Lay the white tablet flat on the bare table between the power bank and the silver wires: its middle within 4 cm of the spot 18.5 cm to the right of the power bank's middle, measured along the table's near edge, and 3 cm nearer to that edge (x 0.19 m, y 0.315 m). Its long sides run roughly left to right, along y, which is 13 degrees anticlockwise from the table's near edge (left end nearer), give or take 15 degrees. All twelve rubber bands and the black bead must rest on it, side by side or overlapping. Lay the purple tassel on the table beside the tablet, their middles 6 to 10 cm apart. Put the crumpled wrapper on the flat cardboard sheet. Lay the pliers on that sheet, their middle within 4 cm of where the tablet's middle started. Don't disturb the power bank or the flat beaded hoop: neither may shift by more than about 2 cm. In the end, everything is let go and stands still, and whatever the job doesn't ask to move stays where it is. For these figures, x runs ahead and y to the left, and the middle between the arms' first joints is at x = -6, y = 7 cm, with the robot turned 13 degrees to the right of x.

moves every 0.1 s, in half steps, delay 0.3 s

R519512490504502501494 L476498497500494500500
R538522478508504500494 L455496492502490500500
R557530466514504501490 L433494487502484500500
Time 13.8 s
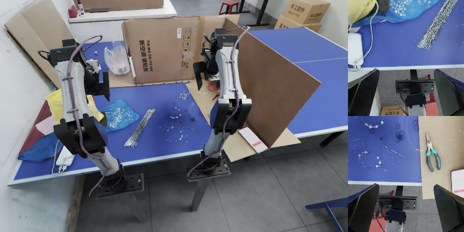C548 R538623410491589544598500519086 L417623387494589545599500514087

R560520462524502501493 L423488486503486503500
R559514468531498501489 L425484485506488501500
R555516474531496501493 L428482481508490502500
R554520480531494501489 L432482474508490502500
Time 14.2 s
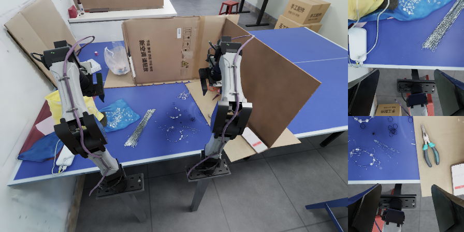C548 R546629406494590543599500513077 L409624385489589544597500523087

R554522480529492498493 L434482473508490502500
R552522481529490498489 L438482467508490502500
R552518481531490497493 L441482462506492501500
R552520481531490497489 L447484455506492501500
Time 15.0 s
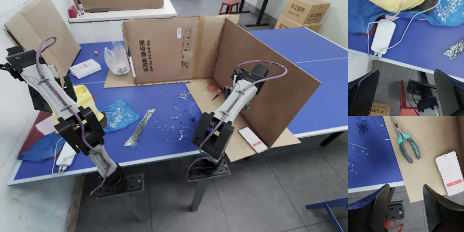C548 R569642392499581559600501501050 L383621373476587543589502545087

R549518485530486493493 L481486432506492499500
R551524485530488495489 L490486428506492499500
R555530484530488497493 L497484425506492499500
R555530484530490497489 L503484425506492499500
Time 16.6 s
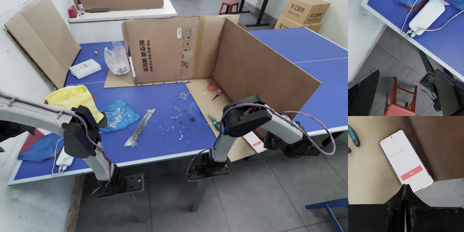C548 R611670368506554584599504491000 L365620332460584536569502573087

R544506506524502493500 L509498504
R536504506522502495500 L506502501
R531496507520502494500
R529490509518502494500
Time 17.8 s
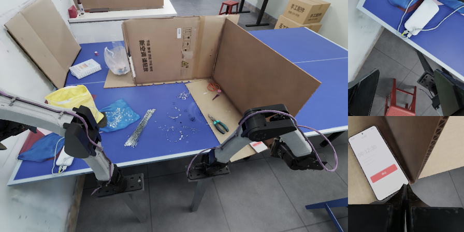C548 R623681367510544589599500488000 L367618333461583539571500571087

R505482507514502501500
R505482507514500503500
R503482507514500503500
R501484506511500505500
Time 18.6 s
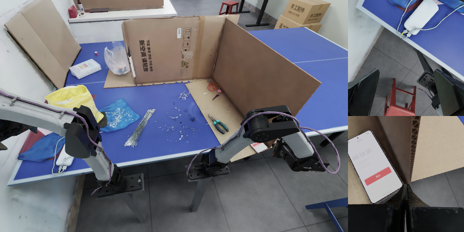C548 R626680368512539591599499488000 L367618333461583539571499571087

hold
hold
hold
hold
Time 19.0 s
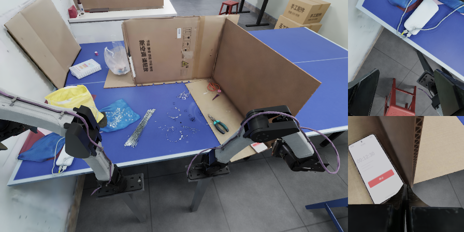C548 R625679368511537592599501488000 L367618333461583539571499571087

R489502493497502495500
R478502487497504493500
R465502482496506491500
R462496479495508485500
R468488478495506478500
R474488480493506476500
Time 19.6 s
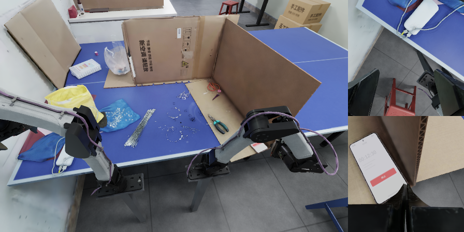C548 R623680367512537592599504486000 L367618333461583539571499571087

R477494482495504478500
R482496488494502482500
R486496489494502482500
R488494489495502485500
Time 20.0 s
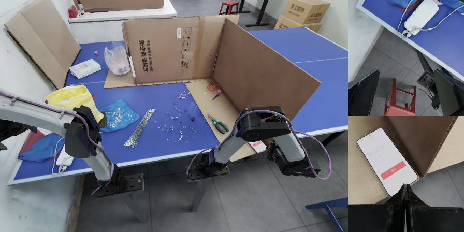C548 R617680364517537591598500482000 L367618333461583539571500571087

R484494488495502485500
R484494488495502485500
R480496489495502485500
R483496494495502487500
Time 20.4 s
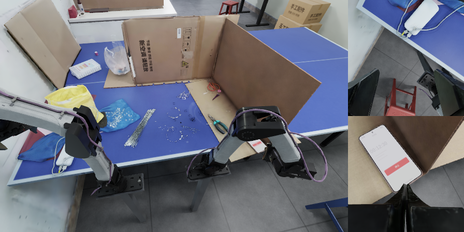C548 R614680362520537591598497480000 L367618333461583539571500571087

R488496497496500489500
R494496499496500491500
R498496500496500491500
R496496499496500491500
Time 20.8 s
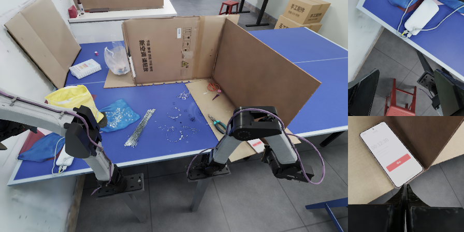C548 R612680361522537590597494478000 L367618333461583539571500571087

R496496499496500491500
R498496500497500493500
R500498498497500495500
hold
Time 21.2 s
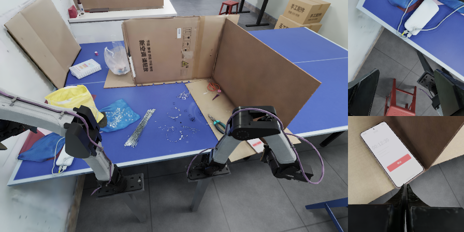C548 R612680361523537590597493478000 L367618333461583539571500571087

hold
hold
hold
hold
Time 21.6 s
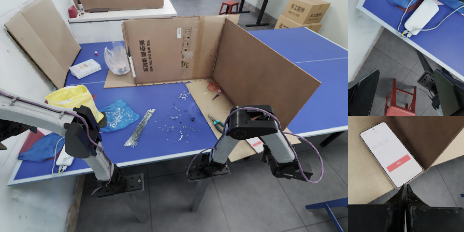C548 R612679361524537590597490478000 L367618333461583539571500571087

R506518499
R514534501
R516548504
R513560505
R507560504501500506500
R503554505501500506500
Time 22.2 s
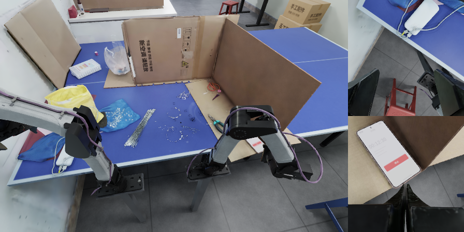C548 R613680360525537589597487478000 L367618333461583539571500571087

R501544506501500506500
R500538508501500506500
R497530512500498508500
R494526515500498508500
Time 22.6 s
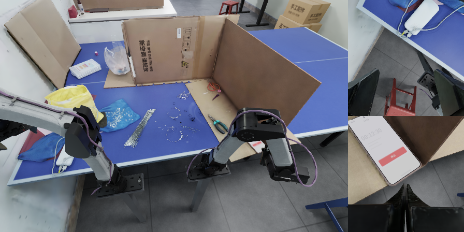C548 R614687360526537589596486478000 L367618333461583539571500571087

R490522518502498511500
R487522520502500511500
R484518525502500511500
R481514530500500508500
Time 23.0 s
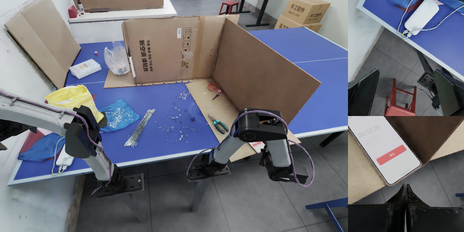C548 R615689361526537589596485478000 L367618333461583539571500571087

R480506532
R480502532
R480502532
R481504530501500506500
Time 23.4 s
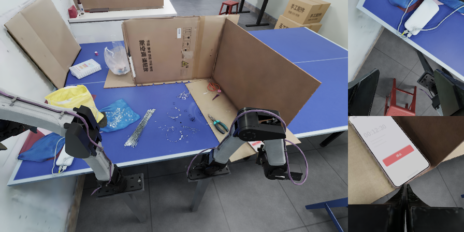C548 R612691364525537590597487478000 L367618333461583539571500571087

R500500516501502506500
R520498503499502506500
R540498503
R552498508
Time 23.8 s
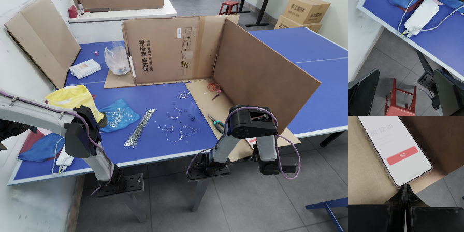C548 R608691368524537590597488479000 L367618333461583539571500571087

R553504512
R542508514499500506500
R539508511
R537508510
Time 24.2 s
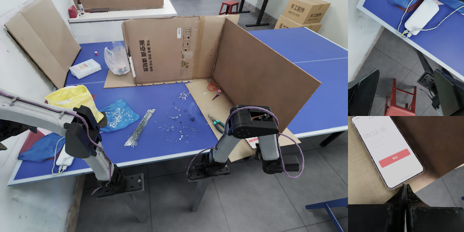C548 R612689369525536590597488478000 L367618333461583539571500571087

R537508510
R535508510
R535508510
R537508509
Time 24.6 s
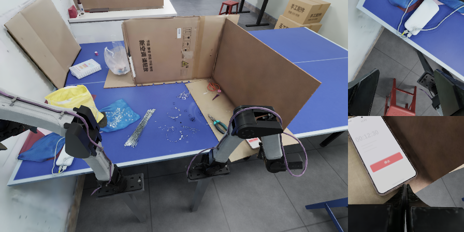C548 R615689370524536590597489478000 L367618333461583539571500571087

R531508507
R525508506
R519508506
R517508506
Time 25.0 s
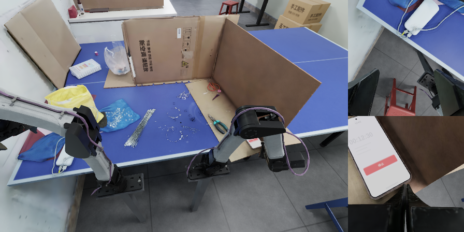C548 R618689371524537590597489478000 L367618333461583539571500571087

R517508506
R514508503
R508506502
R504502501
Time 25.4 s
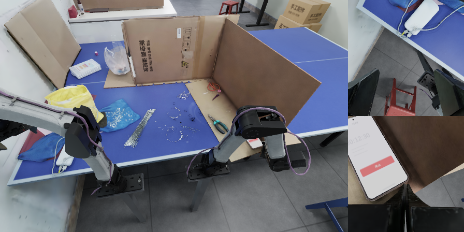C548 R619690371524537590597489478000 L367618333461583539571500571087

hold
hold
hold
hold
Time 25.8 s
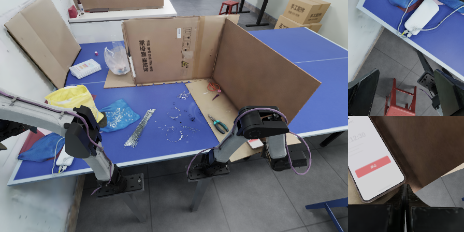C548 R621690372524538589597490478000 L367618333461583539571500571087

hold
R507504506486502499500
R512506511472504496500
R520506513463506493500
R525500508457510490500
R516500502467512492500
R509502496478512497500
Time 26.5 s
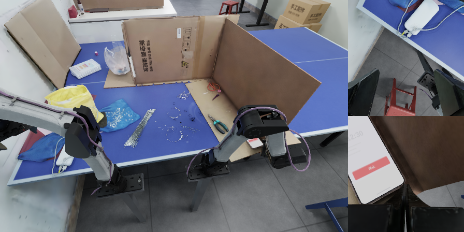C548 R621692374523544587597488480000 L367618333461583539571500571087

R504500493488510499500
R501500496490508498500
R488500497492508498500
R476500499493506496500
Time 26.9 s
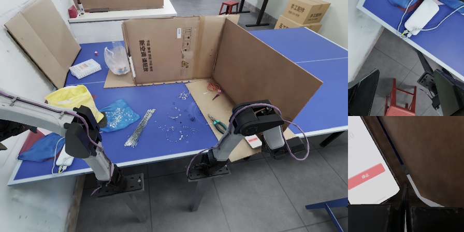C548 R623692377525553581597483481000 L367618333461583539571500571087

R464500498495504497500
R455500498
R453500499
R450500503
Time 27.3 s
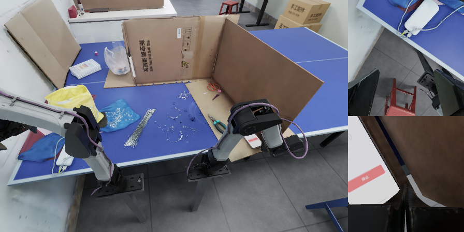C548 R623692377528555579596481479000 L367618333461583539571500571087

R461498501
R471498500
R482476496503494507514
R483456492504484511507
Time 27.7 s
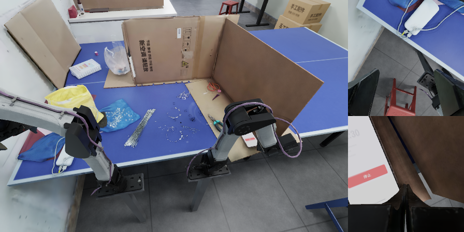C548 R618692378528556578596481479000 L367618333461583539571500571087

R469440499509474514525
R449434509513466515518
R422454517514464520540
R413468521514466520535
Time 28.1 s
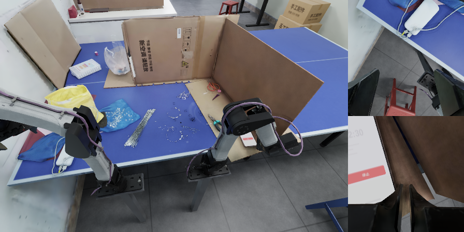C548 R617689378524557578597483482011 L367618333461583539571500571087

R421474521514470518524
R436476518513476513505
R447476518512480509526
R453480518512482509526
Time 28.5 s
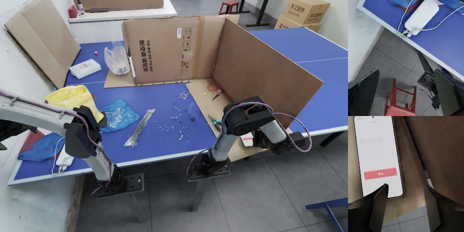C548 R612684379509556582599490495058 L367618333461583539571500571087

R455480516512484509515
R460480515512486509500
R461482516510488509500
R461484516510488510500
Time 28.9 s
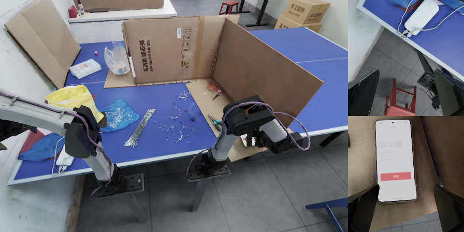C548 R606683380501554584600494503086 L367618333461583539571500571087

R466484513510490509500
R473484510510492509500
R478486507508494508500
R480486508509496506500
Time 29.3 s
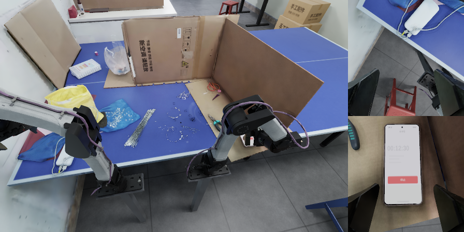C548 R604683382496553584600495508086 L367618333461583539571500571087

R480488508509496506500
R480488508508496508500
R482490506506498508500
R487492503505498505500
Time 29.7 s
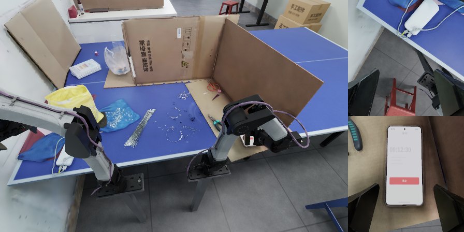C548 R603682382494553585599496509086 L367618333461583539571500571087

R493496503
R498498502
hold
hold
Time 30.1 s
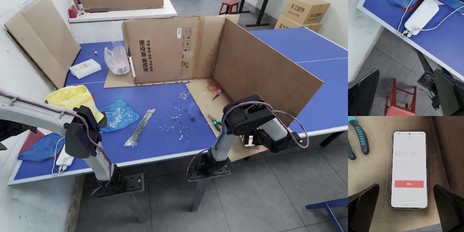C548 R601681383491550586599499511086 L367618333461583539571500571087

hold
R504512517
R508522535498502500500
R509528539
R509540523498506500500
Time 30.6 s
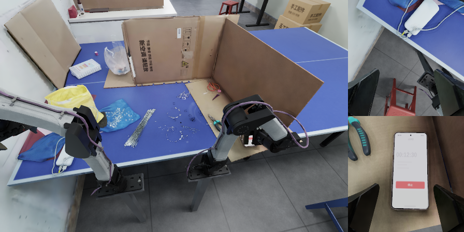C548 R600681383491549587599499511086 L367618333461583539571500571087

R511548505498508502500
R511542496498508502500
R509540496498506500500
R507536495496506499500
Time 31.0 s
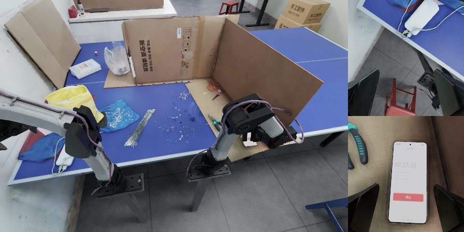C548 R600683389490548587599498513086 L367618333461583539571500571087

R503536495496506499500
R503534495
R501534494
R501536494
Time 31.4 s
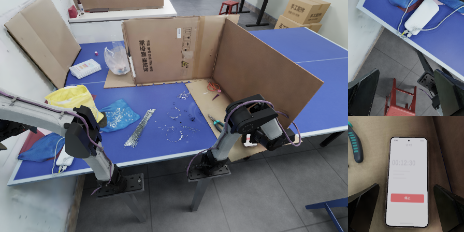C548 R601686389490548587599499512086 L367618333461583539571500571087

R501538494
R501532494
R501526494
R499520494
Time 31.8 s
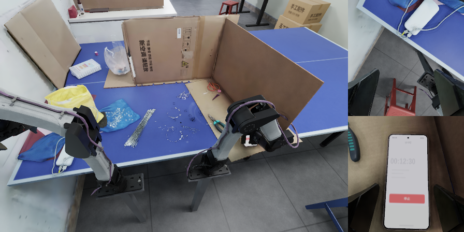C548 R601689389491548587599498511086 L367618333461583539571500571087

R497520493
R497518493
R501512494
R503508495
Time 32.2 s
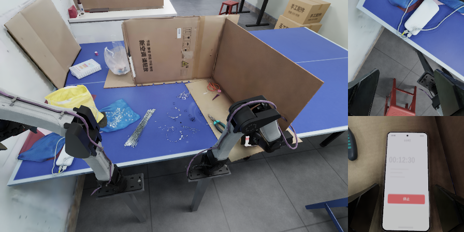C548 R601691389491548587599498511086 L367618333461583539571500571087

R503504497
R501504496
R501504496
R499504496
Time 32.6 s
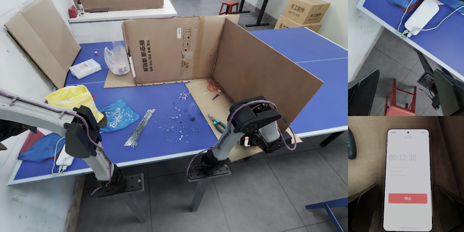C548 R601692389492549587599498510086 L367618333461583539571500571087

R498504498
R498504498
R498504498
R498504498
R498504498
R498504498
R498502498
R498502498498500502460
R498502498498500502460
R498502498500500500460
R498502498500498500460
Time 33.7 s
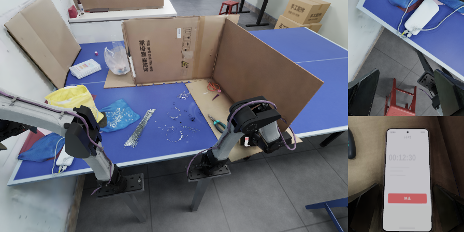C548 R602692389492549587600498510080 L367618333461583539571500571087

R498502498500498500460
R497480497
R493458494
R483436494
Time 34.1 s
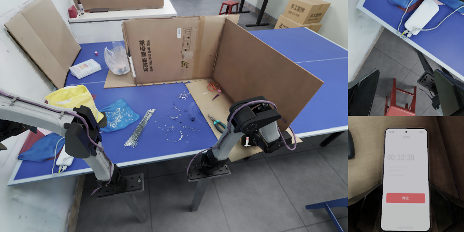C548 R602692389493549587600498510075 L367618333461583539571500571087

R473412494
R461400499505500497490
R453396508512498494490
R446408512515498495490
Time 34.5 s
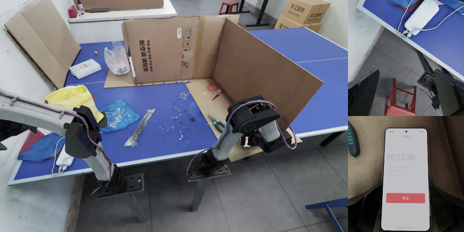C548 R599691387491553584600501510075 L367618333461583539571500571087

R437424514516498502490
R451444517516496504490
R473452518516496504490
R489458520516496500490
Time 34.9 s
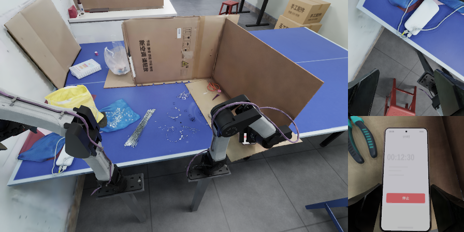C548 R594681385494556583600497509075 L367618333461583539571500571087

R495460521517496498490
R499458522517496496490
R499458522519496496490
R499460520517496496490
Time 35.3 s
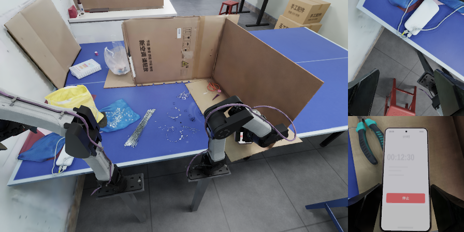C548 R589679384493556582600501508075 L367618333461583539571500571087

R499462520517496496490
R500470518517496498490
R501476515513496499490
R504484511508498500490
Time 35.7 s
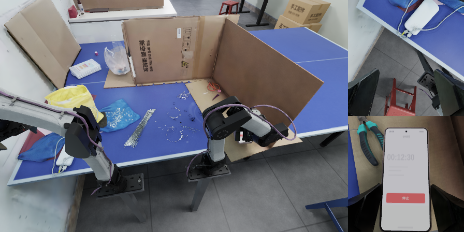C548 R589678385493555583600499508075 L367618333461583539571500571087

R507488506
R505494503
R504498501
hold
